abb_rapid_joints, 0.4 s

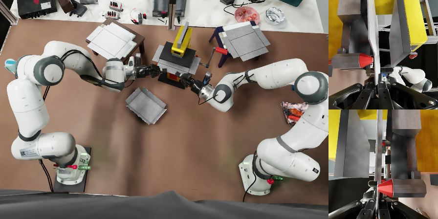R joints -24 46 58 -133 150 126 -116, 484 -50 186, 56 83 -2, -1 -2 -100, 3. L joints 8 43 -40 -117 -107 124 75, 504 28 187, 11 -99 1, -1 1 100, 3. Camera -145 14 1286, 35 0 -94, 5 -100 2
T_ROB_R: MoveAbsJ [-24.1,46.1,58.3,-132.9,150.4,126.3,-115.7], vmax, fine, tool0;
T_ROB_R: g_MoveTo 3.1;
T_ROB_L: MoveAbsJ [8.5,42.8,-39.8,-116.8,-107.4,124.0,74.9], vmax, fine, tool0;
T_ROB_L: g_MoveTo 3.0;

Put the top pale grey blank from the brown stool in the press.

T_ROB_R: MoveAbsJ [-23.0,48.8,55.9,-132.3,147.5,124.1,-116.2], vmax, fine, tool0;
T_ROB_R: g_MoveTo 3.5;
T_ROB_L: MoveAbsJ [7.7,45.6,-39.2,-116.3,-108.9,123.2,79.1], vmax, fine, tool0;
T_ROB_L: g_MoveTo 3.5;
